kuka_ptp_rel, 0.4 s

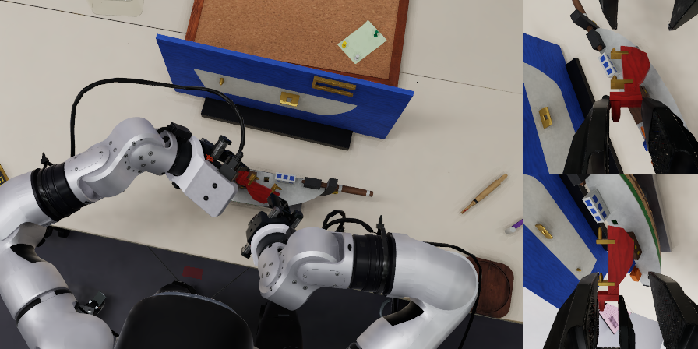R joints -99 -53 67 -40 -41 -60 73, 239 -29 171, 59 23 -77, -78 41 -47, 37. L joints -71 61 -49 -17 -20 18 -63, 281 21 175, 12 -64 -76, -78 42 -47, 21. Camera 82 -54 940, 26 5 -96, 20 -98 0

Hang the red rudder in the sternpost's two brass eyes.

R: PTP_REL {A1 4.68, A2 -6.41, A3 -3.95, A4 2.24, A5 3.16, A6 4.50, A7 -5.38}
R: GRIP(81.8)
L: PTP_REL {A1 3.33, A2 12.57, A3 0.03, A4 -8.54, A5 5.51, A6 -11.26, A7 -3.79}
L: GRIP(0.0)
